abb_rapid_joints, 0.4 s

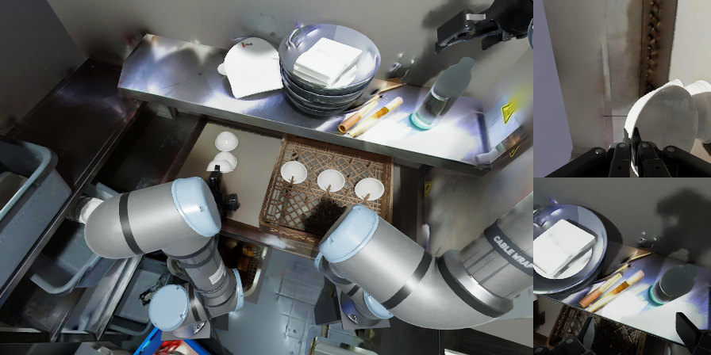R joints 44 -102 42 -53 -69 -43, 373 -356 746, 51 -1 -86, 2 -100 3, 88. L joints -76 -102 -149 -106 -71 -91, 512 204 135, 100 -9 4, 4 -1 -100, 6. Camera -86 38 1063, 51 -3 -86, -5 -100 0
T_ROB_R: MoveAbsJ [44.1,-101.9,42.1,-53.0,-68.9,-43.2], vmax, fine, tool0;
T_ROB_R: g_MoveTo 87.5;
T_ROB_L: MoveAbsJ [-76.3,-102.3,-149.1,-106.3,-71.4,-91.1], vmax, fine, tool0;
T_ROB_L: g_MoveTo 6.2;

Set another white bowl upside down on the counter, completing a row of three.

T_ROB_R: g_MoveTo 87.6;
T_ROB_L: MoveAbsJ [-76.2,-110.1,-149.7,-98.0,-71.2,-91.1], vmax, fine, tool0;
T_ROB_L: g_MoveTo 0.0;
